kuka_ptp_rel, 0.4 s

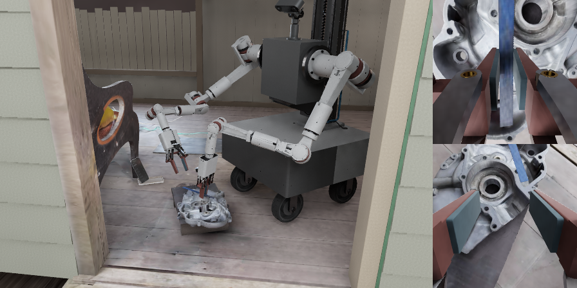R joints 146 -81 -121 -50 68 91 -78, 616 -77 276, -7 61 -79, 99 13 1, 46. L joints -122 -89 145 -82 -30 89 12, 593 93 220, 6 -18 -98, -93 -38 2, 11. Torso joints 20. Base. Camera 1296 1421 1000, -47 -81 -34, -87 50 0

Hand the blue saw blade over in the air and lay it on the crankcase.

R: GRIP(47.2)
L: PTP_REL {A1 1.86, A2 1.22, A3 1.04, A4 -3.17, A5 3.27, A6 0.20, A7 -19.62}
L: GRIP(0.0)
